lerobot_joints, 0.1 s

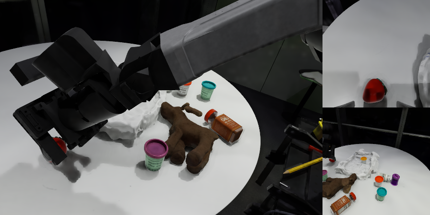R joints 39 141 108 -12 19 17, 495 351 50, 73 18 -66, 25 -97 1, 74. Camera 201 482 360, 45 -69 -56, -78 -61 14
{"j1.pos": 39.3, "j2.pos": 140.9, "j3.pos": 108.3, "j4.pos": -11.8, "j5.pos": 18.7, "j6.pos": 16.6, "grip.pos": 100}

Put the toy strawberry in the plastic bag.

{"j1.pos": 38.9, "j2.pos": 144.0, "j3.pos": 111.5, "j4.pos": -10.6, "j5.pos": 18.2, "j6.pos": 16.1, "grip.pos": 100}
